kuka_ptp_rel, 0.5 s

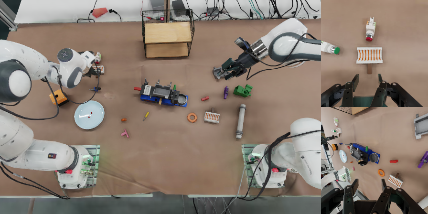R joints -89 36 106 -144 8 134 11, 382 -271 258, -20 60 -77, 1 -79 -62, 60. L joints -5 16 1 -145 15 176 -24, 514 474 62, 25 3 -97, 9 -100 0, 49. Camera -57 34 1055, 33 2 -94, -1 -100 -2

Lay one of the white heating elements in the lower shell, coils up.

R: PTP_REL {A1 0.32, A2 -0.44, A3 -0.17, A4 0.22, A5 0.09, A6 -0.19, A7 0.05}
R: GRIP(59.5)
L: PTP_REL {A1 -0.31, A2 -0.06, A3 0.24, A4 -0.12, A5 -0.46, A6 0.07, A7 0.35}
L: GRIP(49.3)
